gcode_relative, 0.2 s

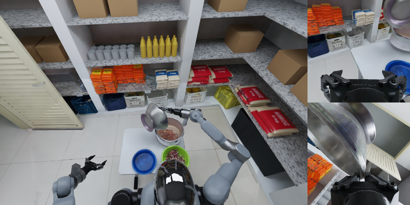R 614 -2 417, 40 92 -7, -47 27 84, 11. L 298 453 266, 73 -33 -59, -40 -92 2, 102. Camera -92 57 1283, 66 -1 -75, -5 -100 -3

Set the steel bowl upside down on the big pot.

T1 G91 G1 X7.5 Y-34.5 Z0.3 A7.8 B5.6 C-2.1 S0.0
